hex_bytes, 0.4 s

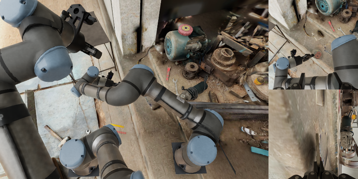R -59 1063 624, 93 34 -14, 33 -94 -5, 6. L -158 471 446, 28 87 41, 83 -1 -55, 51. Camera 1051, 0 86 51, 100 0 0

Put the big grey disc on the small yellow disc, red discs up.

80584D7E6800800800FFF8008008008008008006CC
